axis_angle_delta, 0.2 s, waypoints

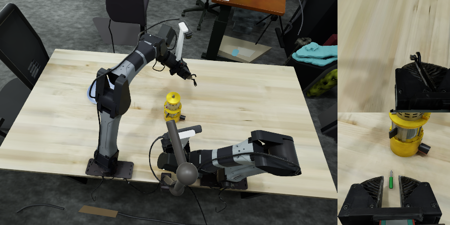R 158 -9 69, 83 29 -48, 34 -94 1, 28. L 406 -71 205, 3 -76 -65, -94 -24 23, 6. Camera -170 -8 846, 50 3 -87, 9 -100 2

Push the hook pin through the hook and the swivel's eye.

right position: 0.8 -0.3 -1.1; rotation: -0.79 0.24 -0.56 1.6; gripper: 2.9
left position: 0.0 0.0 0.0; rotation: 0.40 0.39 0.83 0.2; gripper: 0.0
